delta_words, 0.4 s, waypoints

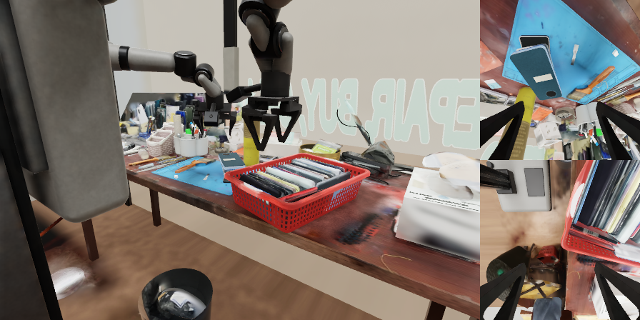R 67 125 523, -2 100 -1, 58 2 82, 89. L -79 172 849, -1 95 30, -100 -2 3, 89. Camera 349, 0 30 95, 100 0 0

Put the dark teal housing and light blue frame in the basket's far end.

L right 46 down 78 away 31 tipaway 6 ccw 13 tipright 1
